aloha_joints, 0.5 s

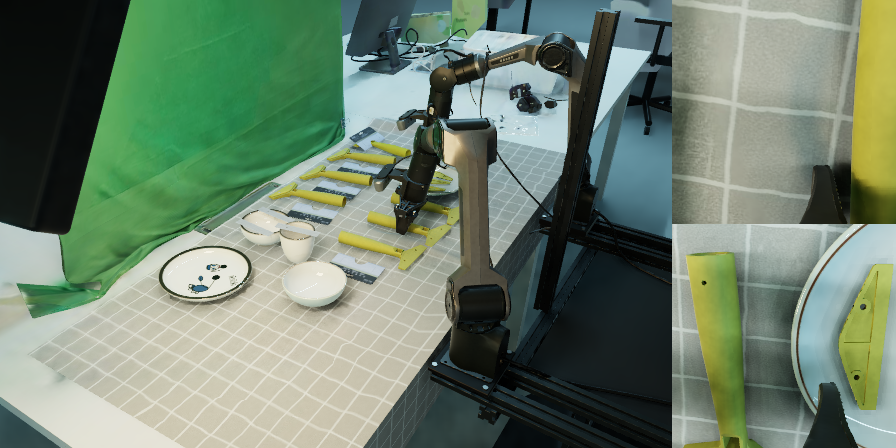R joints 12 102 -72 1 56 3, 336 -208 85, 4 8 -100, 13 -99 -8, 44. L joints -52 118 -84 14 54 -68, 294 -7 18, 19 3 -98, 15 -99 0, 44. Camera -250 1087 746, 48 -71 -52, -83 -56 0
[-0.900, 2.063, -1.461, 0.253, 0.948, -1.180, 0.44, 0.204, 1.783, -1.251, 0.014, 0.976, 0.051, 0.45]

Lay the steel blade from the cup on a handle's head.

[-0.898, 2.026, -1.494, 0.251, 1.003, -1.164, 0.45, 0.204, 1.783, -1.252, 0.014, 0.976, 0.051, 0.44]
